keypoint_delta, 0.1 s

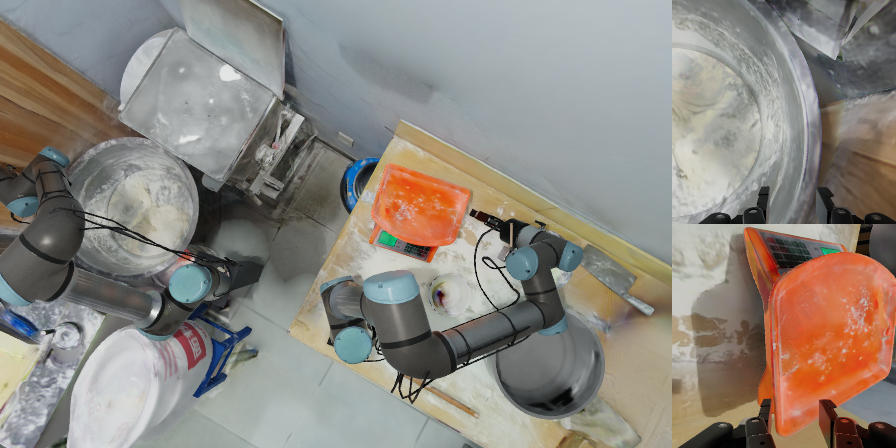R 448 1252 132, -49 76 43, -75 -62 25, 42. L -1049 1443 227, -8 100 -5, -99 -9 -5, 42. Camera 1458, 0 100 8, 100 0 0

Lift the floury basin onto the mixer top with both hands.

R500500500496497501503503499 L459554445497500495505500502
